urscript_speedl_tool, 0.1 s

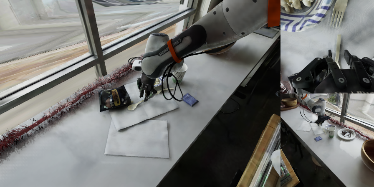R 21 635 534, -16 98 -13, 60 -1 -80, 37. Camera 669, 0 75 66, 100 0 0

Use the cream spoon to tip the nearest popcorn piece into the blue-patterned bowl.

speedl(in_tool([0.003, 0.004, 0.022, 0.00, 0.00, 0.00]), a=5)
rq_move(177)
